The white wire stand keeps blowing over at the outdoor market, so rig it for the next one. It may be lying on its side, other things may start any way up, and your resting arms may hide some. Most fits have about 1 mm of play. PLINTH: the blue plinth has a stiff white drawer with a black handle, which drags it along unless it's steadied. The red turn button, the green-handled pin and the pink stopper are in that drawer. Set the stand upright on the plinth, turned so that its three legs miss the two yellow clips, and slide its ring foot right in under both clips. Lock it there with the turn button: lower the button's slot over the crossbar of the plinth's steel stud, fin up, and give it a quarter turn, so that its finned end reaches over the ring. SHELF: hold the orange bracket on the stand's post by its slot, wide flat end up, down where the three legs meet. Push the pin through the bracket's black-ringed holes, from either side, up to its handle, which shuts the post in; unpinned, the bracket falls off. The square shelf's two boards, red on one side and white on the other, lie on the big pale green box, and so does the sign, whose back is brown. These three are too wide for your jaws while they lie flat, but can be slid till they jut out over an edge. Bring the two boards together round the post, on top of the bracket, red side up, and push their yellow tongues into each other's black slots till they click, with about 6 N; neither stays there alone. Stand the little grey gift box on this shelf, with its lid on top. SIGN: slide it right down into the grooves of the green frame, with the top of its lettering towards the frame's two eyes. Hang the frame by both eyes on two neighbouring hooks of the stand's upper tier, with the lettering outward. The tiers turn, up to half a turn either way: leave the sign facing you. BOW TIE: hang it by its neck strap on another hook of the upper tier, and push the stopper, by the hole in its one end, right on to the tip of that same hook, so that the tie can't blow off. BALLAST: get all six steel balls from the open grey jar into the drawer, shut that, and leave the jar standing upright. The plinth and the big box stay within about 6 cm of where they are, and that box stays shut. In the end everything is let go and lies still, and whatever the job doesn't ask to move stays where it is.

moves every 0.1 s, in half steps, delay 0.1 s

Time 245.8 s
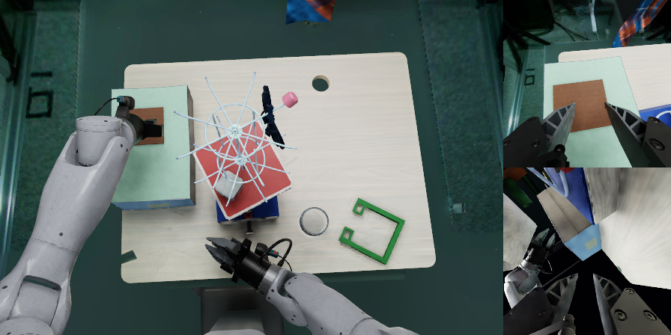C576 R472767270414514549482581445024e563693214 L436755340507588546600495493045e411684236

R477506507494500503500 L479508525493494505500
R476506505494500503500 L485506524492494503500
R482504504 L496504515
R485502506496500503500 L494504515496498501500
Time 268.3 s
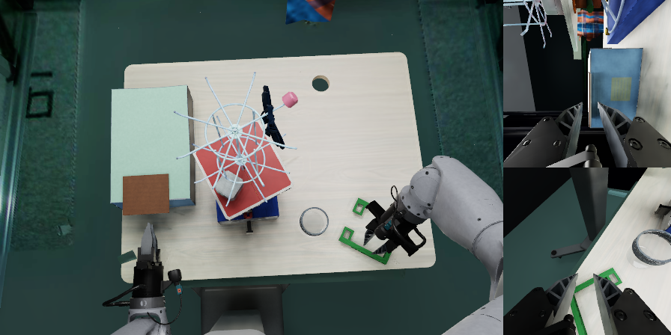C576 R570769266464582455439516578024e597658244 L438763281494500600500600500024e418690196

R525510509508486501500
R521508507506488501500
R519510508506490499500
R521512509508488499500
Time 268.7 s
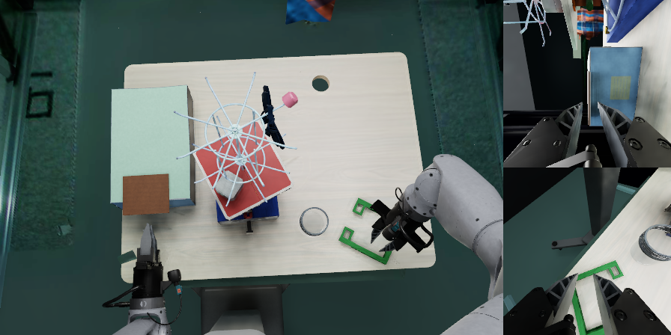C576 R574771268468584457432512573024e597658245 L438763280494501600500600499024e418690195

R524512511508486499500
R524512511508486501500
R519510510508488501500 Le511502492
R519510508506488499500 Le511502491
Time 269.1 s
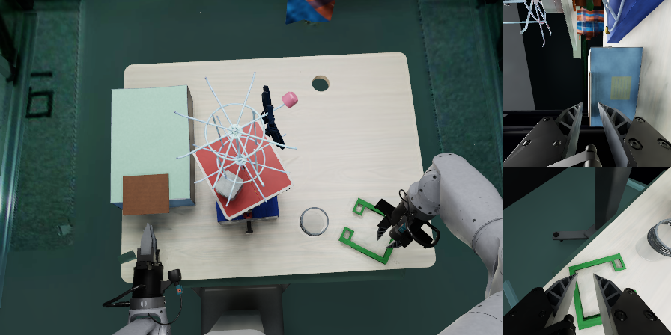C576 R579773270472587459426508567024e596659246 L438763281495500600500600500024e419690195

R519510506506488499500 L496502499
R519510508506490499500
R517510506506490501500
R515508506506492501500e497496510
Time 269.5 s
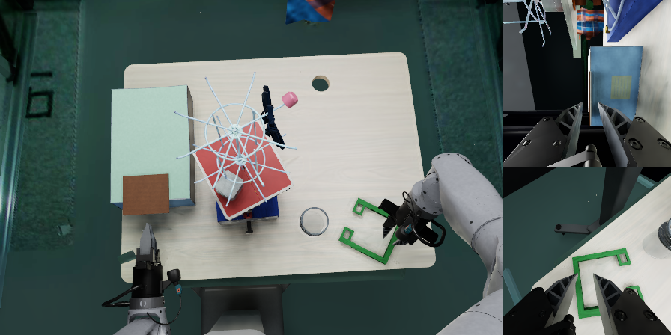C576 R583775271476589461420505560024e596659246 L437763281494500600500600500024e419690194

R513508504504492499500e498494512
R515504506504492497500
R509504507504494499504
R511504505502494502500
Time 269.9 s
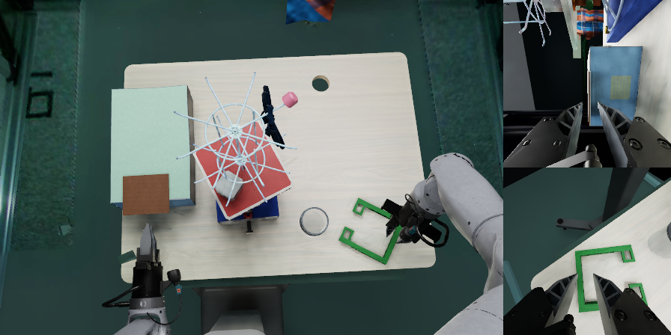C576 R586777272479590463417503555025e595659247 L437763281494501600500600499024e420690193

R510504503502494500500
R508506503504496499500 Le511502492
R506504503504496501500 Le511502492
R510504501502496500500 L497502496
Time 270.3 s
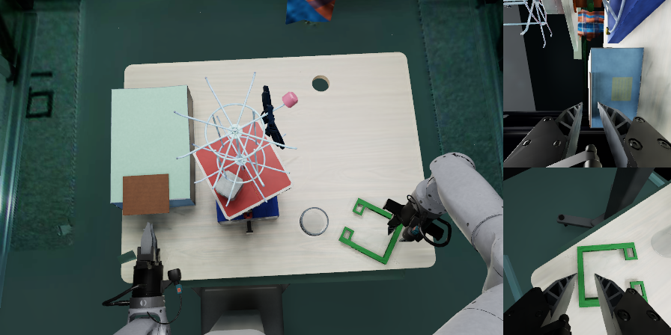C576 R587777273480591464415502553027e595659248 L438762281495500600500600500024e420690193

R510504501502496500500e497494510
R506504501502494500500e498494512
R511502507502494498500
R509504507504496499500
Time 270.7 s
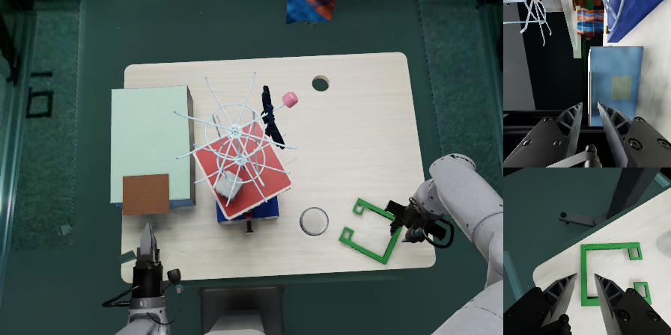C576 R589778273481592464413502550027e594658249 L438763281494500600500600500024e421690192

R508504503502496500500
R510504501502496500500
R508504503502494500500
R506504499
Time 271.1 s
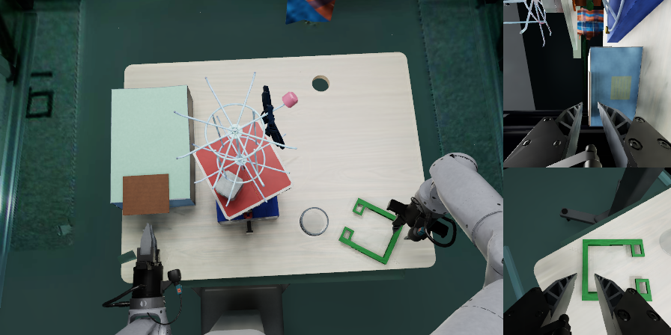C576 R591779275483593466411501546027e594659249 L438763281494500600500600500024e421690192

hold
Re499492508
Re499492508
R503498504
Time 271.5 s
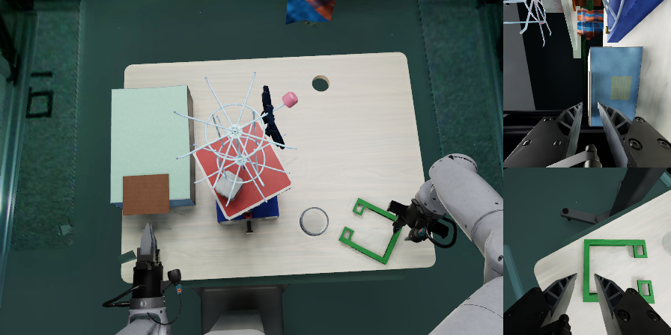C576 R591780274483592466411501546027e594659250 L438763281494500600500600500024e421690192

R499498504
hold
hold
hold
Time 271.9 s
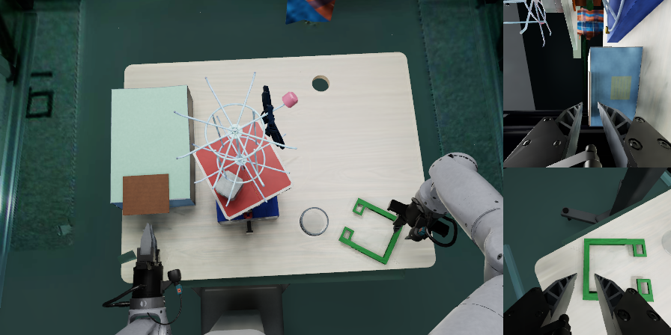C576 R591779275483592466411501546027e593658251 L438763281494500600500600500024e421690192

hold
R502510500 L499500508
R502516502 L498500516
R500520500 L499498522
R500518500 L499498522
R500516500 L499500520
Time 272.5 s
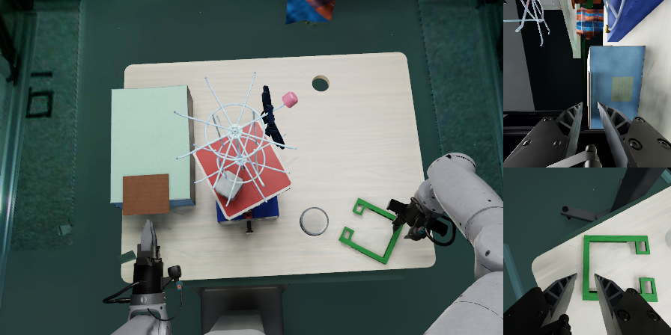C576 R592782276483593466411501546027e591661252 L438763283494501600500600499024e421691193

R500514500 L500500518
R500514500 L500498516
R502512500500500500500e486504514 L500498514
R500512498e488502514 L500498514
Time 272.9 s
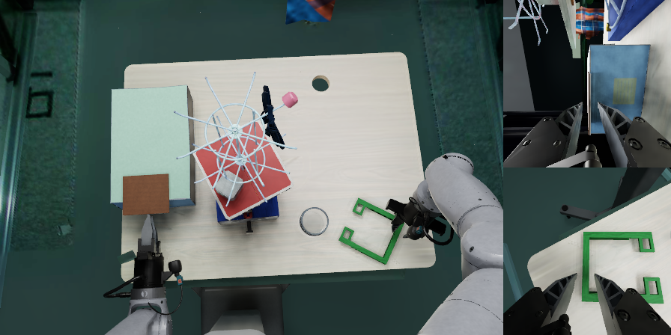C576 R592785276482592466411500546027e588664253 L438763286494501600500600499024e421691195

R504508503 L500498512
R501508504 L500498512
R500508500 L498500512
R500510498 L498500512
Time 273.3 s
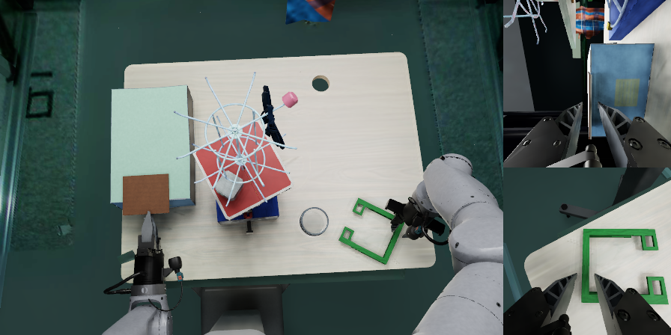C576 R592787276483593467411500546027e585665255 L438763288494501600500600499024e421691196

R500510498 L498500512
R500510498 L500500512
R500510500 L500498512
R500510500 L500498512
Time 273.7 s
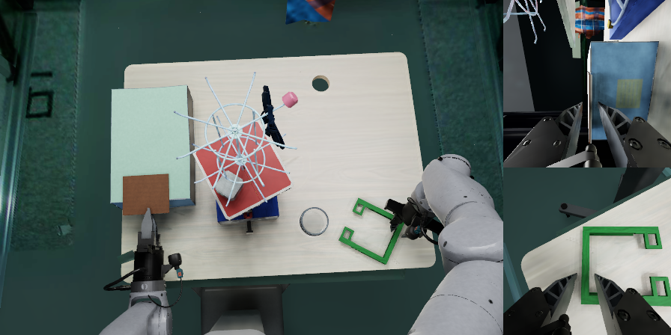C576 R592788277483593467411500546027e582668256 L438763290494501600500600499024e421692197

R500510498e483508508 L498498512
R500508498e489504508 L500498512
R504502501502498498473 L499500506502500500476
R500500500502500500473e504496501 L499500504502500500476
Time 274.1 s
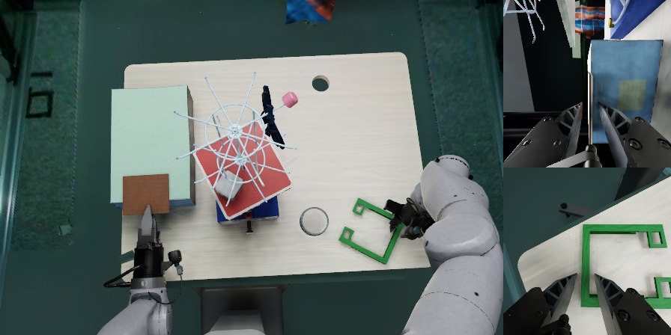C576 R592790277484593467411501546013e579669257 L438763291494500600500600500010e421692198

R502498498500500502488 L498498502500500500490
R502500500500498500489
R500500500500500500489
R498500500500500500489
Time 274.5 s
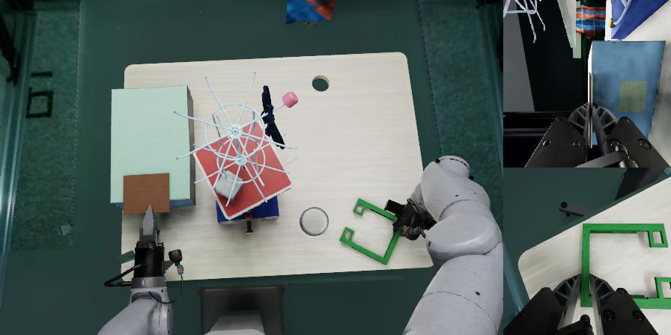C576 R593790277483593467411500546012e580669257 L438763292494500600500600500004e422692198

hold
hold
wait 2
R493462495500500502490 L491476489498500498497
R487422490501498504490 L483452476497500494497
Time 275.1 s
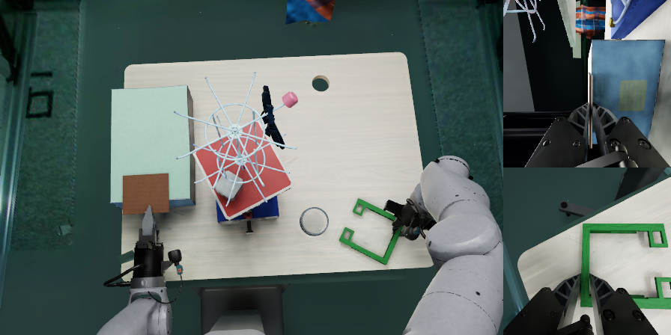C576 R591788275484593466411501545012e583665256 L437761291494501600501600499004e419690196

R488426498503496510490 L479460475495502493497
R489454506506496511490 L481480480493504493497
R486472502505496509490 L482486484495502493497
R486474500503494510490 L484488484495502491497
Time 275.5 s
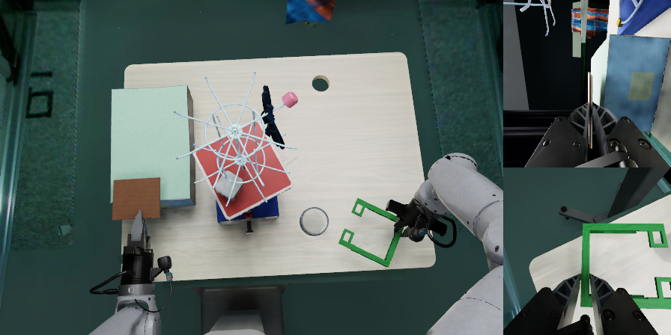C576 R589778275479592468410495542012e594654254 L433755287495505600505600495004e410685190

R486474502503494508490e512472502 L484490486493504491497
R484474502503494508490e511470505 L482488486493504491497
R490480503503496506490 L487490490497502492497
R492480503503496506490 L489492489497502494497
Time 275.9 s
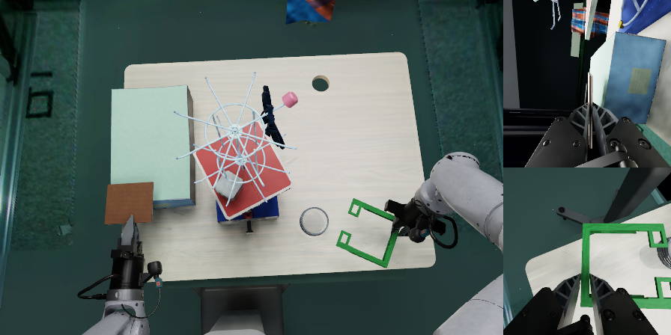C576 R585772276475592469408488538012e597648253 L430753284498510599512599490004e404680187

R488478500503494508490 L486490488495502493497
R484474500503494510490 L482488486493502491497
R484474500503494510490 L482488484493502491497
R484474502503494510490 L482488484495504491497
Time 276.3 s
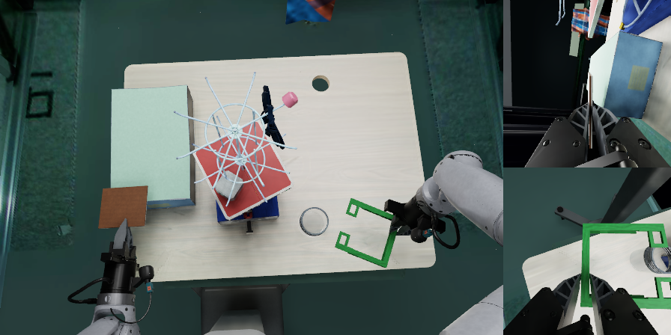C576 R583768275472591470408483534012e599645252 L427752282499514599517597486004e400676186

R484474502503494510490e506476503 L484490486495504491497
R484476502503496510490e505476505 L484490488493502493497
R486478502505494507490 L486490488493502493497
R482478502505494507490 L489492489495502491497
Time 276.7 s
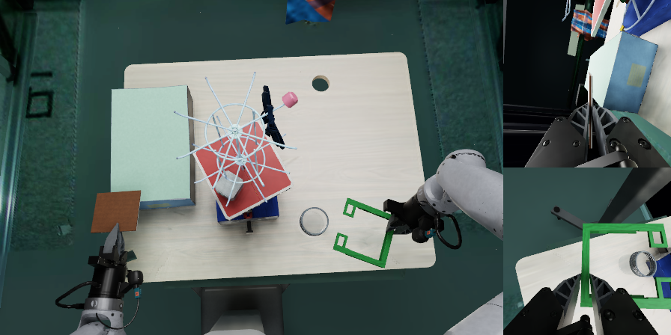C576 R579763276466590471408475529012e601641251 L423749279502519598524595481004e394670185

R482478498505494509490 L489492489495502491497
R480476501505494509490 L489492489493504491497
R482476500505496509490e506480497 L489492489493504491497
R480476501505496509490e504478501 L487490490495502493497
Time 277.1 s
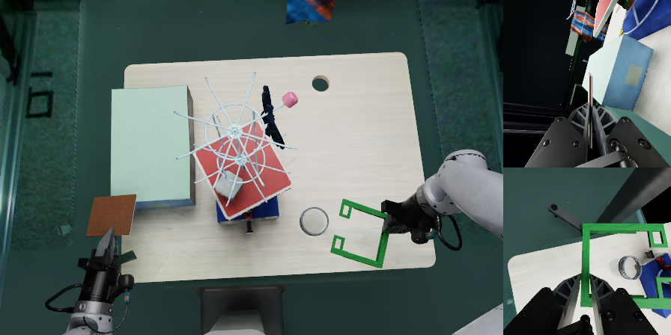C576 R576759275462588473408469525012e603638249 L421748277505523597530593476004e390665185

R484478500503494508490 L489492489495502493497
R478482501505494507490 L491494491493504491497
R477484497507496507490 L493494493493504491497
R475484497507496507490 L491492493495502493497
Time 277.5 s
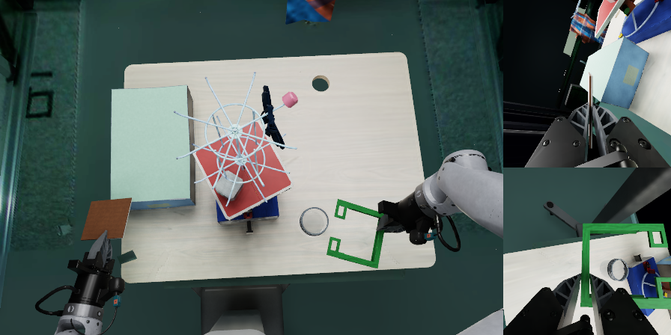C576 R571755275458587475410462520012e604635248 L418747275509528596535589471004e386660186

R476484499507496507490 L493494493495502493497
R474484499507496507490 L493494493495504491497
R473484497507496509490 L491494493495504491497
R473482497507496509490e503484496 L491494493493502493497
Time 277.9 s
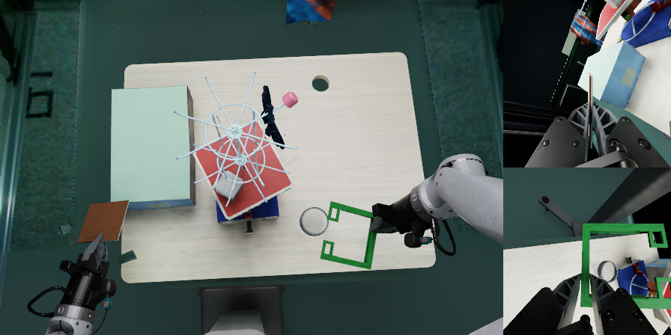C576 R566752275455586477411457515012e605633245 L417746273512531594540586467004e383656187

R484488498505498505490e500484502 L495496495496502497497
R484490498504498503490 L497496496497502494497
R476492499507498505490 L495496495495502493497
R473494493509498505490 L495496495493502493497
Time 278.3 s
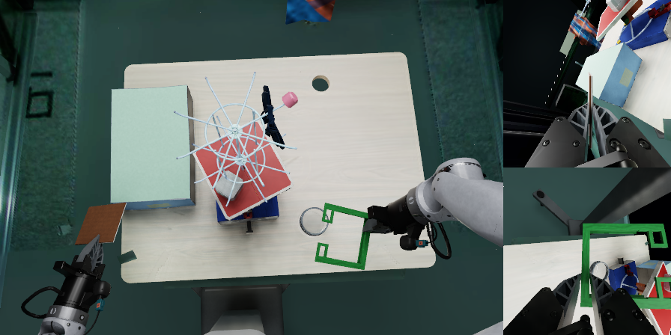C576 R562750275451585481413453512012e606631244 L416745272514534593543582464004e381652188

R473492493509498505490 L496496497495502493497
R471492494507498505490 L496494497495504491497
R471492496509498505490 L493496495495504491497
R471492494509496507490 L493496495495502493497
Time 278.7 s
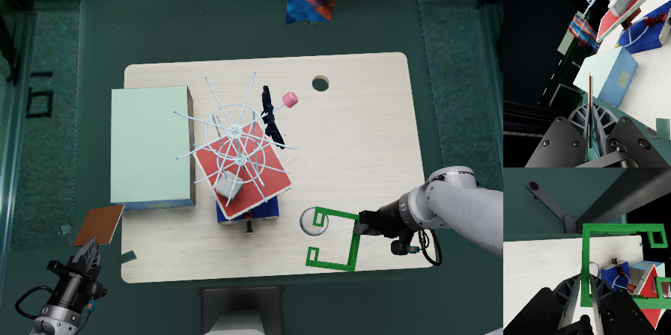C576 R555748274448584486414449507012e607631241 L414744271519537591548577459004e378648191

R477492493507498505490 L495498495495502495497
R477494495507498505490 L497496496495502495497
R473496493507498505490 L496496497495502493497
R471496492507498505490 L497496496495502491497
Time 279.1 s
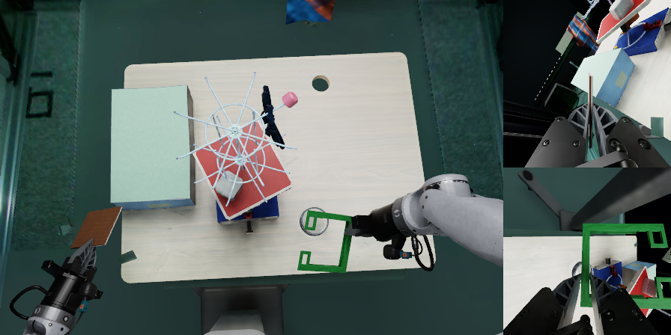C576 R550747273445583490416445503012e608631239 L413744270521539589552573455004e377645193

R471496492509498505490 L496496497493502493497
R473496491509498505490 L496496497493504493497
R472496489507498505490 L497496496495504493497
R473496491507500505490 L496496497495502493497
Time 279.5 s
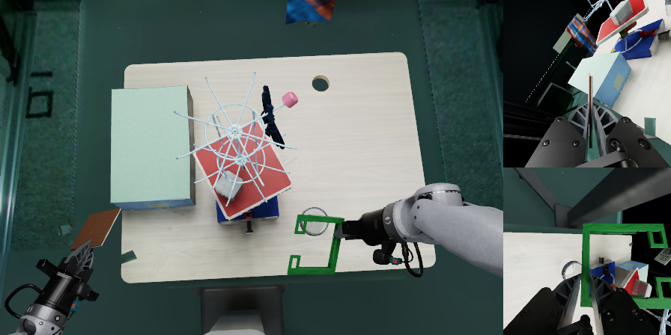C576 R544746272442582495418442498012e608631238 L413743269525542587555568451004e375641196

R473498491506500503490 L496498497495502493497
R472498489506498503490 L496496497495502493497
R472496489509496505490 L496498497495502493497
R472496489509498505490 L497498496495504493497
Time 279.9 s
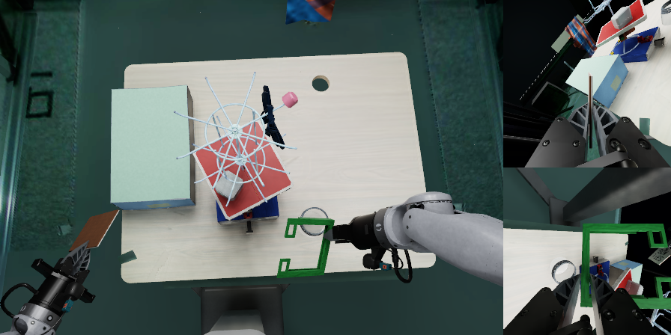C576 R538745271440580500420440493012e609631237 L412742269529544585558563448004e374638198

R470496488507498505490 L496498497495502493497
R472498488507498505490 L494498497493502495497
R472498489507498505490 L494498497493502495497
R470498488507498505490 L498496498495502493497
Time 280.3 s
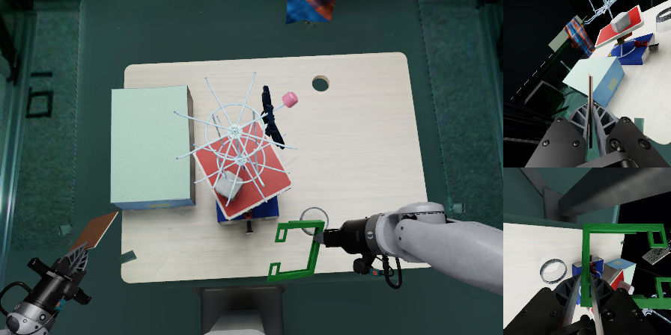C576 R533744271438578504422438490012e609632237 L411742268532546583560558445004e373636201

R470498488507498505490 L498498498495502493497
R472498488506498503490 L496500497495502493497
R472498488506496503490 L494500497495502493497
R470496488507496505490 L494498497495502493497
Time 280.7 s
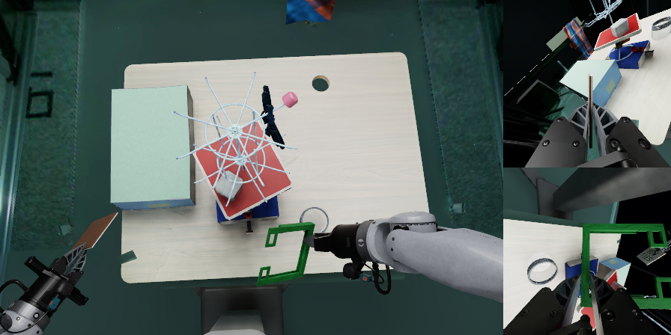C576 R527743269435576508424436485012e608633238 L411742268536547580563551441004e372634203

R470498488507498505490 L496498497495502493497
R470498488507498505490 L496500497493504493497
R470498488507496505490 L495500495493504493497
R470498488507496505490 L494498497495502495497
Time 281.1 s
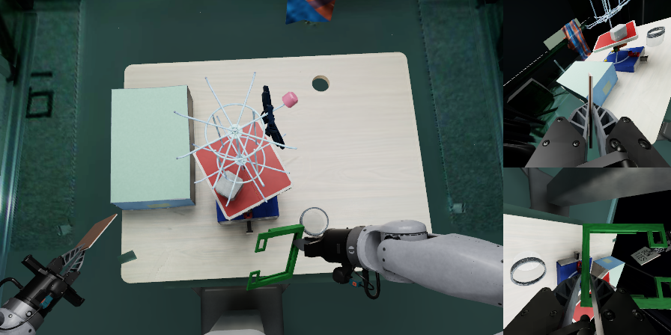C576 R522743269432573512427435481012e608634239 L411741267540548578564545438004e372633205

R470498488506498503490 L494500497495502495497
R470498490506498503490 L496500497495502493497
R468498490506498503490 L494500497495502493497
R469500492506498503490 L494498499495502493497
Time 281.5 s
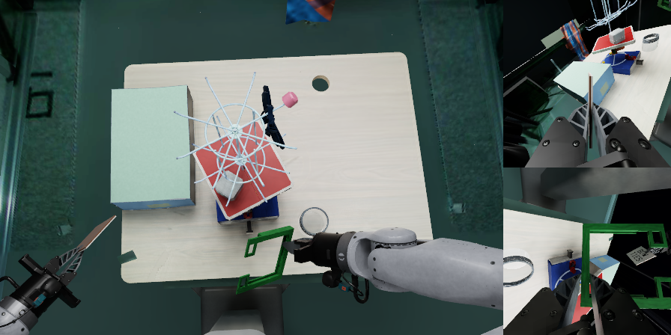C576 R516742268431570517428435476012e606635242 L410741266545549575566538435004e372631207

R467498492506496503490 L494498501495502495497
R469498492506498503490 L496498501495502495497
R467498492506498503490 L496498499495502493497
R469500492506496503490 L494498499495502493497
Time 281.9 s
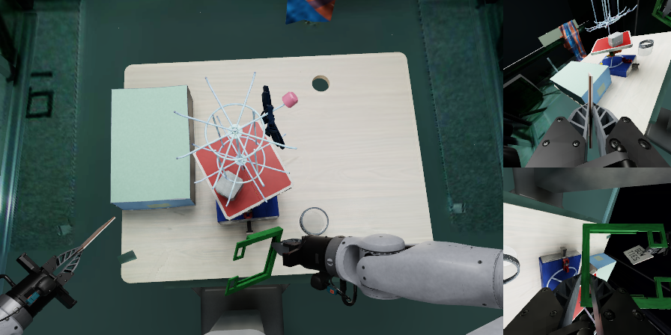C576 R510742267429568520430435473012e605637245 L410741266548550572567533433004e372630208

R467498494508496503490 L492496501495502495497
R467500496506498501490 L494496501495502495497
R465500495504500501490 L496498501495502493497
R467502498506500501490 L494498501495502493497
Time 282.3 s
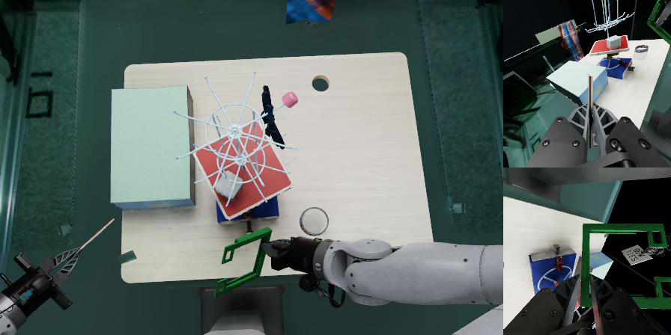C576 R504741268429566524430436468012e602641249 L409740264552551569567525430004e372630208

R467502496506498501490 L492496503497500492497
R467502498 L494496503497502492497
R467502498504498499490 L494496503497502492497
R468502502506498499490 L495496505497500494497
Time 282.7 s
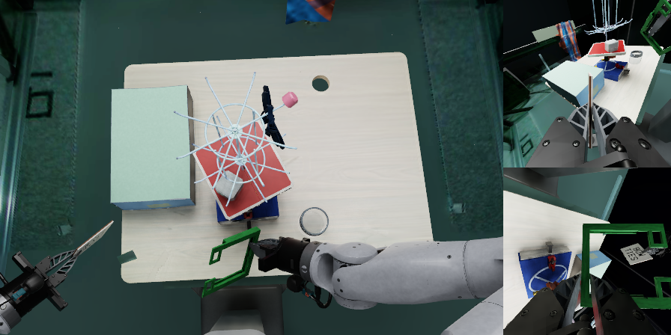C576 R498742268429565526430437466012e598644253 L409740264556550566568518429004e372630208

R466500498506498501490 L494496503495500495497
R468502502506500499490 L496496503495502493497
R470506504504500497490 L494496503497502492497
R469506506506500497490 L495496505497502492497
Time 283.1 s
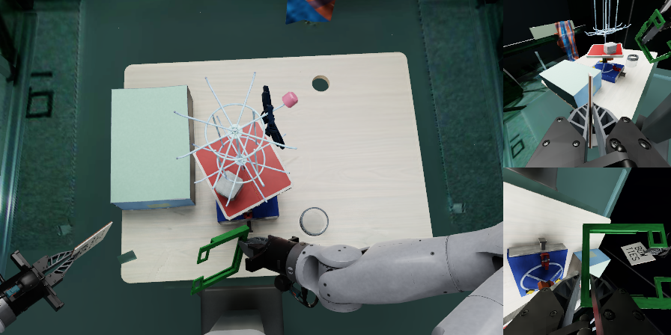C576 R493742269429565529429439464012e595647256 L408740264559550563568512427004e372630208

R469506506 L494496503497502492497
R468504502504498497490 L493496505497500494497
R471506506506500497490 L494498503497500494497
R469504506506500497490 L494496503497502492497
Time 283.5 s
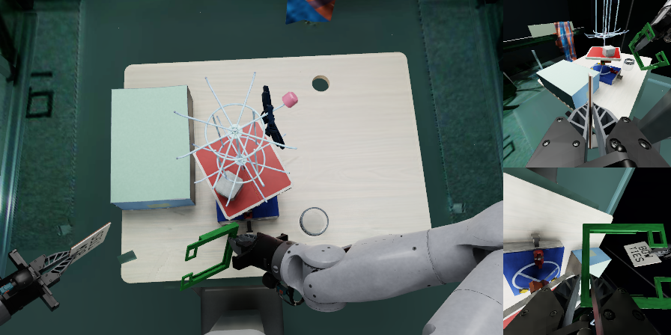C576 R486743271432565532427443462012e590651261 L408739263563549560567505426004e372631207

R469506506 L494496503495502493497
R478502503 L495498505
R480504505504500497490 L495498505499500496497
R477506507505502495490 L496498503497500494497
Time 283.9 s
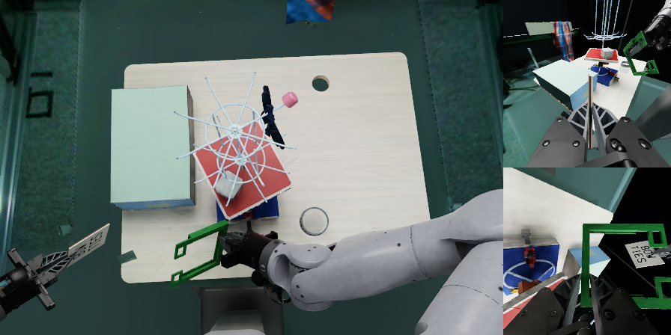C576 R483744273433566534426444461012e586653263 L407739263566548558566500425004e372632207

R469504506 L494498503497500494497
R469506506504500497490 L494498503495502493497
R471506510505502495490 L492498503495502493497
R467504506 L493496505497500494497
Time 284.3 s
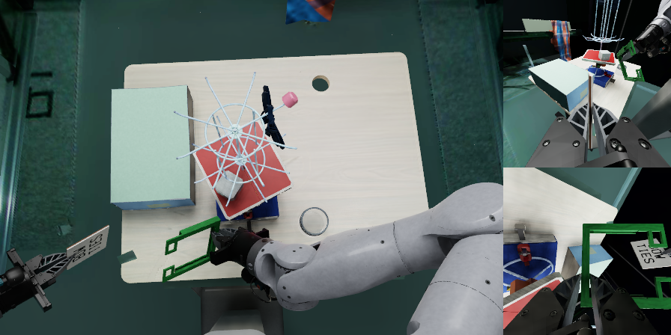C576 R478745275436567537424448461012e581656266 L407738262570546555565493424004e372634205

R469504506504500497490 L494498503497500494497e505516477
R471506508505500495490 L496498503495500493497e507520473
R478502503 L492500501
R478502503 L494500499497500496497
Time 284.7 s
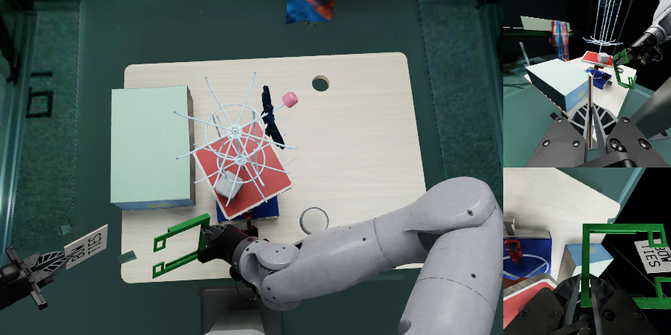C576 R472746277437567539423451460012e574659269 L406738262572545553564487424004e373637202

R477506507504502497490 L496500497497502494497
R471506510506502497490 L494498503497500494497
R467504506504500497490 L495498505495500493497
R469506508504500497490 L494498503495500493497
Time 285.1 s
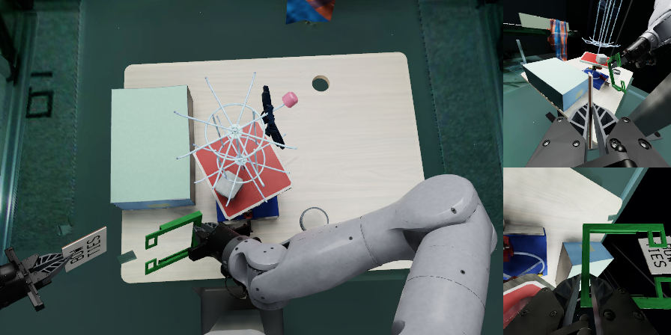C576 R467747279440568542421454460012e569662270 L406738261576543549561480423004e374639200

R469506506504500497490 L493498505497500492497
R469506506503500496490 L494500501495502493497e508524485
R469504508504500497490 L494500503497500494497
R478502503 L495498505
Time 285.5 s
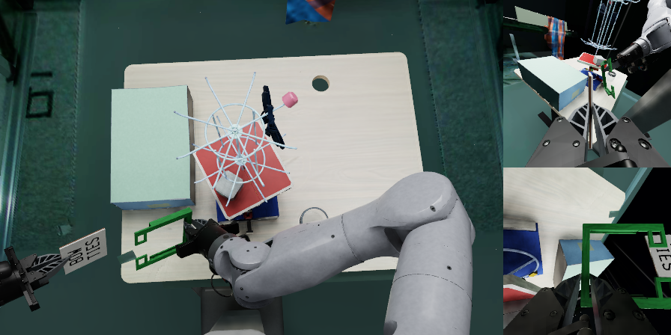C576 R463748281441568544419457459012e564664271 L406737261578541547559475424004e375643198

R482504502504500497490 L494498503497500494497
R481504507 L496496501492502489497
R476502505504500499490 L494498503492500489497
R480504505504502497490 L494500503495500491497
